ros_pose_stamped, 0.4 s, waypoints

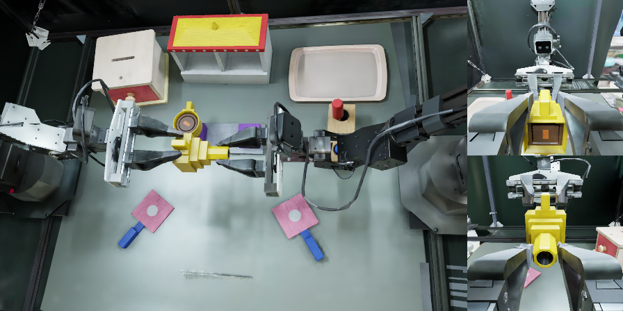R -5 -33 210, -1 100 0, 100 1 0, 24. L -5 35 259, -1 -100 0, -100 1 0, 28. Camera -241 -192 854, 33 20 -92, 7 -98 -18
right_pose: {position: {x: -0.0051, y: -0.0332, z: 0.2100}, orientation: {x: -0.500, y: -0.501, z: -0.498, w: 0.502}}
right_gripper: {position: 0.0241}
left_pose: {position: {x: -0.0050, y: 0.0350, z: 0.2588}, orientation: {x: 0.496, y: -0.502, z: 0.501, w: 0.501}}
left_gripper: {position: 0.0284}

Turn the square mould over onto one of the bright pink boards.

right_pose: {position: {x: -0.0109, y: -0.0657, z: 0.2128}, orientation: {x: -0.508, y: -0.532, z: -0.479, w: 0.479}}
right_gripper: {position: 0.0119}
left_pose: {position: {x: -0.0047, y: 0.0785, z: 0.2591}, orientation: {x: 0.495, y: -0.503, z: 0.501, w: 0.501}}
left_gripper: {position: 0.0288}
